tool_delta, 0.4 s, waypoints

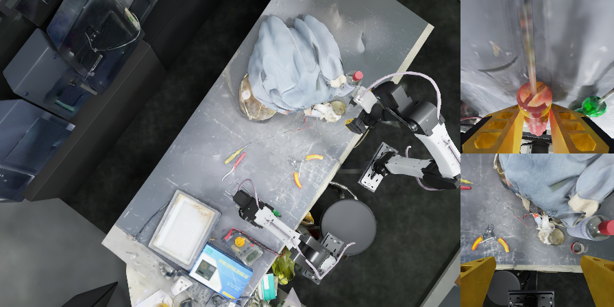R 431 1058 214, -38 90 23, 55 2 83, 94. L 140 1336 -191, 23 93 -29, 57 11 81, 26. Camera 1356, 0 100 6, 100 0 0

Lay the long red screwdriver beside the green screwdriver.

R500500500500500500500 L502494500504501502474
